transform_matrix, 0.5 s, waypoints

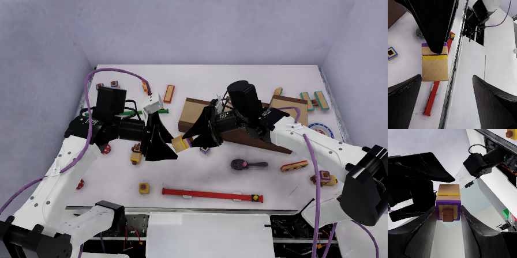R 201 60 252, -7 93 -35, -37 -35 -86, 31. L 174 105 257, 1 -95 -31, -87 -17 47, 71. Camera -110 32 836, 51 2 -86, 1 -100 -2
right matrix: 0.926 -0.370 -0.073 0.201 -0.066 -0.351 0.934 0.060 -0.371 -0.860 -0.349 0.252; gripper: 0.031
left matrix: 0.495 -0.869 0.014 0.174 -0.265 -0.166 -0.950 0.105 0.827 0.467 -0.312 0.257; gripper: 0.071

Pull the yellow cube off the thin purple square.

right matrix: 0.926 -0.371 -0.073 0.201 -0.068 -0.352 0.934 0.060 -0.372 -0.859 -0.351 0.252; gripper: 0.000
left matrix: 0.497 -0.864 0.074 0.188 -0.259 -0.229 -0.938 0.091 0.828 0.448 -0.338 0.249
